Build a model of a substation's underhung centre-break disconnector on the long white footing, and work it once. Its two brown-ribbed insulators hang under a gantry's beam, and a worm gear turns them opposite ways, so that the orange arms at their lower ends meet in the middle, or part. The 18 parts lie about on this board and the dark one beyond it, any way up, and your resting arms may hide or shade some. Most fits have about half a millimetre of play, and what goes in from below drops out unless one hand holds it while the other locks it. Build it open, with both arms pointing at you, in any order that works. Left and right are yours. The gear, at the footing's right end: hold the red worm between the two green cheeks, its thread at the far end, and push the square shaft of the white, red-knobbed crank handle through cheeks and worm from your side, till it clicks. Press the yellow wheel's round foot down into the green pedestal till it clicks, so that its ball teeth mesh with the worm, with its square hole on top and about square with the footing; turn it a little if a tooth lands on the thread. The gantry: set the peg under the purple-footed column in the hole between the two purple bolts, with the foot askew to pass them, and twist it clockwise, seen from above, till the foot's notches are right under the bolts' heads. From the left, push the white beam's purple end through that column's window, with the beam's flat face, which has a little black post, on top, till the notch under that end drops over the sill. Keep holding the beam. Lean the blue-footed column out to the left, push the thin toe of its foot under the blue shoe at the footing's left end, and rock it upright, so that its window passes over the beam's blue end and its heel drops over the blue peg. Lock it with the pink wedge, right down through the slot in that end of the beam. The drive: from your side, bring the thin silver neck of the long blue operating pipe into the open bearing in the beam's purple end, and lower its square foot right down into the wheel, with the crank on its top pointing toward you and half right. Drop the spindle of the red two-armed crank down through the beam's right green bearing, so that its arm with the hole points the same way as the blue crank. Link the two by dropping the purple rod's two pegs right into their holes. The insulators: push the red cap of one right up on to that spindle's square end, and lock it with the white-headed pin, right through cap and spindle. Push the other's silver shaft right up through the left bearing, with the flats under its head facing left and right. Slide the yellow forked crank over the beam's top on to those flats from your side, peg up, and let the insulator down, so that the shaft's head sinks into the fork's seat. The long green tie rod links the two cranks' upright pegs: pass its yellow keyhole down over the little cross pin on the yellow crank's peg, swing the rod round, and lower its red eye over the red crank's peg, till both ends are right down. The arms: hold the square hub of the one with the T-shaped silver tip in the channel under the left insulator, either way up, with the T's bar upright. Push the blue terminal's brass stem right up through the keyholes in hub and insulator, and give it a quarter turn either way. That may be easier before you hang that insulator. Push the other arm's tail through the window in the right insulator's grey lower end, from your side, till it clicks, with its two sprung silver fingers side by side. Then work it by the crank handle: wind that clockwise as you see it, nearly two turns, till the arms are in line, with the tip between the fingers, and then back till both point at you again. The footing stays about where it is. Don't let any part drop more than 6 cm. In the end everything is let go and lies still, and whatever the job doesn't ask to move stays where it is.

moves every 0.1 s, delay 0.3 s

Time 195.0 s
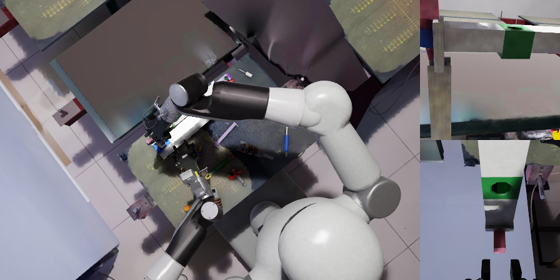C586 R457764273452579462564501423019e566711282 L477811274459533585588489547036e458771157

Re501504504 L533503517491505495500
L534502515492506496500
L534501513492505497500e511511524
L535502511492505496500e514512524
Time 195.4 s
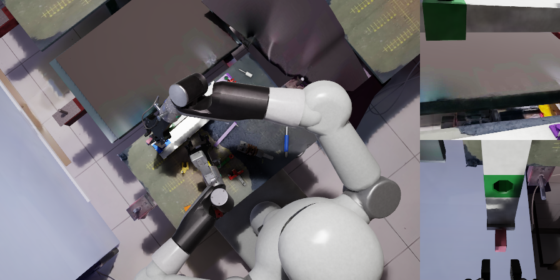C586 R457764273452579462564502423019e566712282 L491815280467549581589488544036e461776168

L537503508492506496500
L536503506491507497500
L537501506492508498500
L536500504493508499500
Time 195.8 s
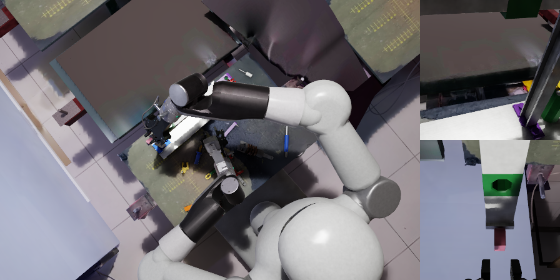C586 R457764273452579462564501423019e566712282 L505817283476560576592489538036e465779178

L536501501492508499500
L536500500492508499500
L536499499492508499500
L536500497492509500500
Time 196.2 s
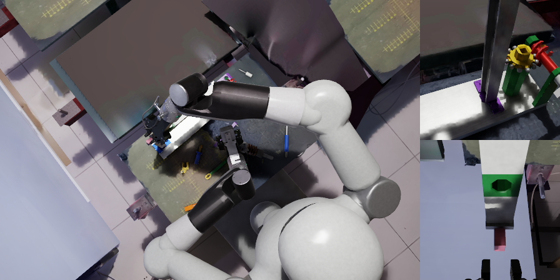C586 R457764273452579462564501423019e566712283 L520819284486571569595491528036e469780188

L534500496493509500500
L534500493493509500500e502472531
L533500492493510502500e502466533
Re500505503 L529498493494510503500
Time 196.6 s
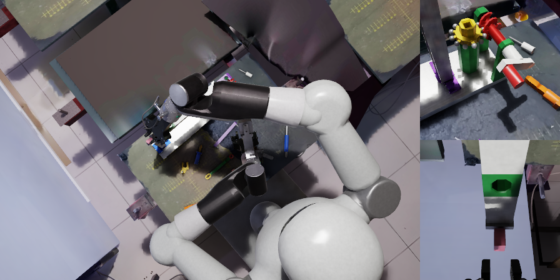C586 R457764273452579462564501423019e566712283 L535820282495579561598492517036e474778197

Re500505503 L530500490493510502500
L531502486492511502500e511478524
L527500489494510502500e510476522
L525501488495510503500
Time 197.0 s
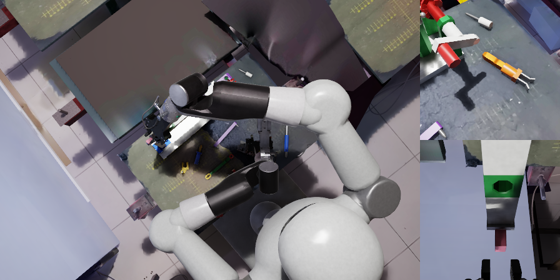C586 R457764273452579462564501423019e566713283 L548820277502585552600495504036e476769208

L525503485494510503500
L524503485494509502500e513480518
L513501493497505502500e507475515
L507500496498504503500
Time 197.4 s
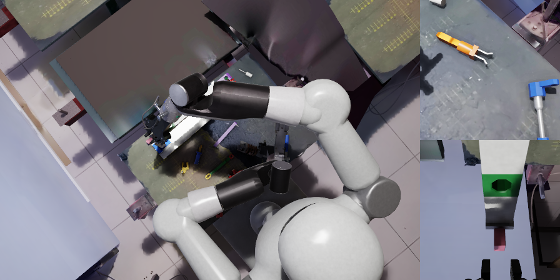C586 R457764273452579462564501423019e566713283 L559821270507590543599497490036e481762215

L510502492497505502500
L511503491498505501500
L508503493498504501500e506485508
L506502494498503501500e506482508
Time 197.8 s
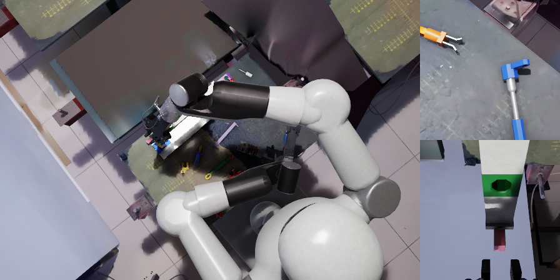C586 R457764273452579462564501423019e566713283 L565822267509592537598498482036e484757220

L503500498499502502500
L505501497499502502500
L505502496499503502500
L505502495498503501500
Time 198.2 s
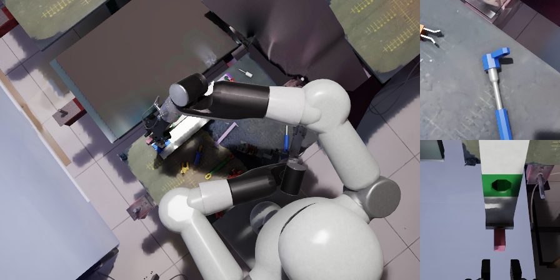C586 R457764273452579462564501423019e566713283 L568823264509593534598498478036e486754222

L503501498
Le502493503
Le501493502
hold
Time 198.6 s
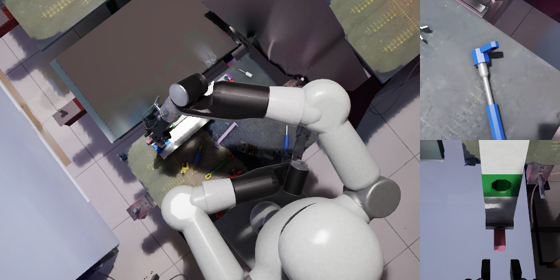C586 R457764273452579462564501423019e566713283 L570824262509594532597499475036e488753223

hold
hold
hold
hold
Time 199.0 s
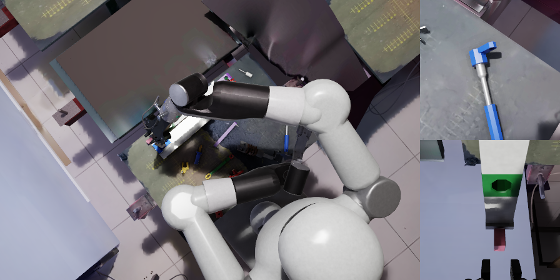C586 R457764273452579462564501423019e566713283 L570823263509594532597499475036e488752224

L503505512506500499500
L506510525512500497500
L504509515507500498500
L503509511505500498500
L505509516508500498500
L504511514506500498500e502516497
L503507508503500499500e501514497
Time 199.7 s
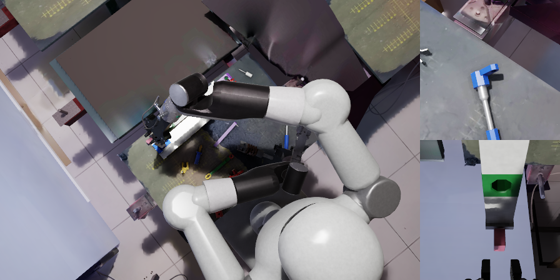C586 R457764273452579462564501423019e566713283 L572826271512589545597499474036e489755223

L502508505
L502508505
L502508504
L501505502
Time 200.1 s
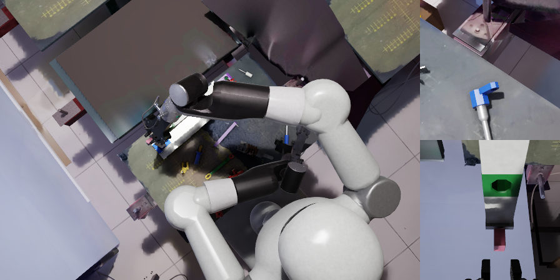C586 R457764273452579462564501423019e566713283 L573829276513586550597500475036e490758223

L501505502e500510497
L502506502e501512496
L502506502
L501504503
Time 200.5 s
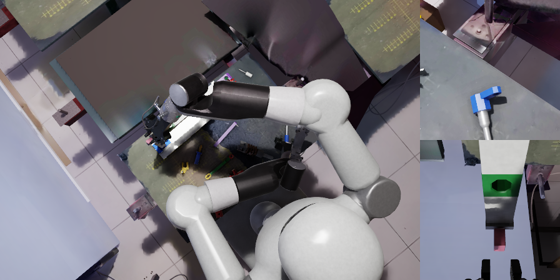C586 R457764273452579462564501423019e566713283 L573832277513586550597500474036e491760223

L501503502
L501503501
L501502500501500500464e499508496
L501501499501500500464e499508496
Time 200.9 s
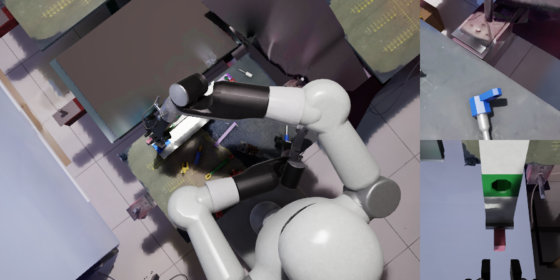C586 R457764273452579462564501423019e566713283 L574833278513586550597500475036e491763222

L501501498500500499477
L500500500500500499487
L500500500500500500487
L500500500500500500487
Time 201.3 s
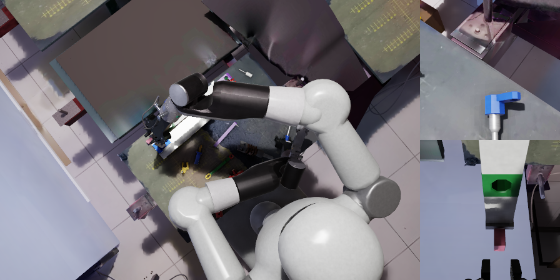C586 R457764273452579462564501423019e566713283 L574834278513585551597500475014e492764221

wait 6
L498486499
L496471499
L484471500
L472478498
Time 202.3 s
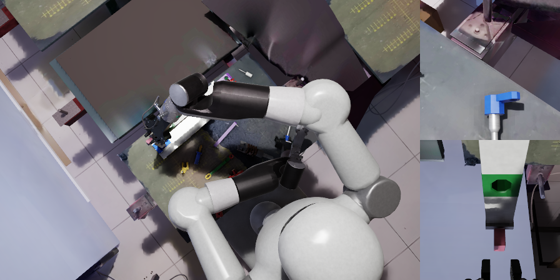C586 R457764273452579462564501423019e566713283 L574833277514586550597499475014e490763221

L465483497
L480489499
R507500501498505499516 L479490498
R514500502496509498516 L473487495
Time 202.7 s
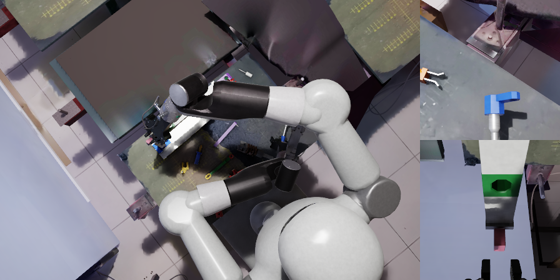C586 R457764273452579462564501423019e567713284 L565823276514585550597499474014e483759218

R518497503496510498511 L464484497e472479482
R511497501498506499500 L478490498e483482490
R513497501497507498500 L477489499506499501490
R519498501495512497500 L472488496512499501490
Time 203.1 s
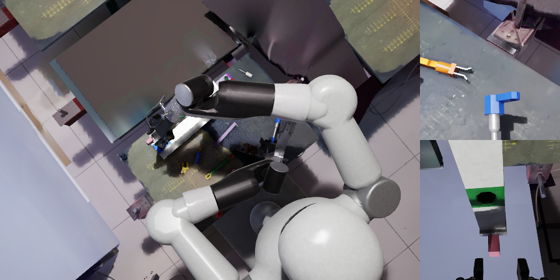C586 R461764274450579464555496416034e572713287 L555819275514585550597499474014e474755212

R516497503496509499500 L474491496510498502490
R518497502495510498500 L477492494510498502490
R523499502494514497500 L474488497516498502490
R527500503493515497500 L469489494517498501490
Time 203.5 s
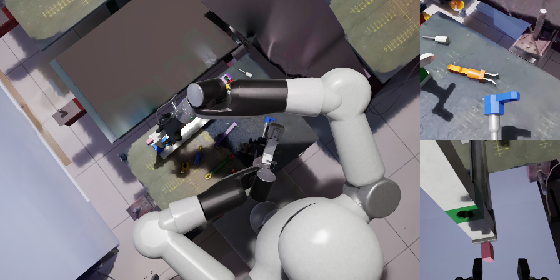C586 R467764274448578466544490411034e581713292 L545815274512579560597503476014e465751204

R527500503493515496500 L470491491516498501490
R527500503493515496500e530493506 L470491492517497502490
R527499503493515497500e531487502 L471491492517497501490
R527498507495516497500 L471492492516497501490
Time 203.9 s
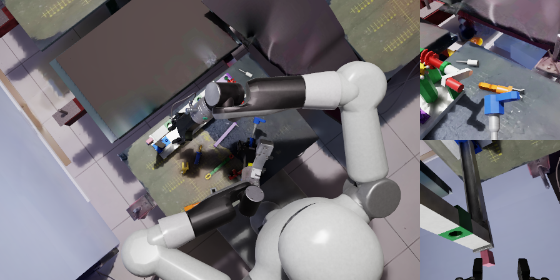C586 R477764275445578470522479405034e592714297 L534808274508561579597512481014e458752192

R526498506495516496500 L469492493516497501490
R526499505494516496500 L470492492516497501490
R526498505494516497500 L469493492516497502490
R527498505494516497500 L469493494516497502490
